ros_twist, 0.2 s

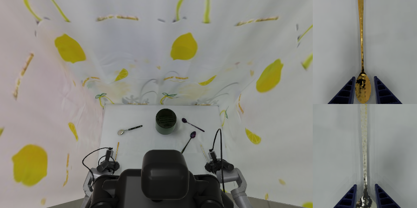R 159 -384 32, 38 11 -92, 27 -96 0, 26. L 164 299 54, 39 -4 -92, -10 -100 0, 28. Camera 54 6 1299, 41 -1 -91, -1 -100 1

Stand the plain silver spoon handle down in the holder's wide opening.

right_twist: {linear: {x: 0.003, y: 0.000, z: -0.020}, angular: {x: 0.00, y: 0.00, z: 0.00}}
right_gripper: {position: 0.027}
left_twist: {linear: {x: 0.000, y: 0.000, z: 0.000}, angular: {x: 0.00, y: 0.00, z: 0.00}}
left_gripper: {position: 0.027}
